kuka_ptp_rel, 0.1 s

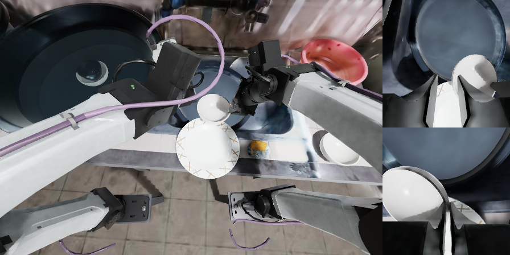R joints 9 84 56 -37 -3 36, 303 -149 284, 40 12 -91, -38 -88 -28, 5. L joints -41 81 58 -19 -23 -42, 323 9 359, 77 -15 -61, 6 -95 31, 28. Camera 42 4 752, 39 -2 -92, -2 -100 2

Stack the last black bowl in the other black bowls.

R: PTP_REL {A1 -2.76, A2 -1.26, A3 -0.63, A4 -0.79, A5 -1.13, A6 -2.07}
R: GRIP(0.0)
L: PTP_REL {A1 1.14, A2 -1.72, A3 -0.45, A4 0.50, A5 -0.29, A6 0.68}
L: GRIP(29.6)
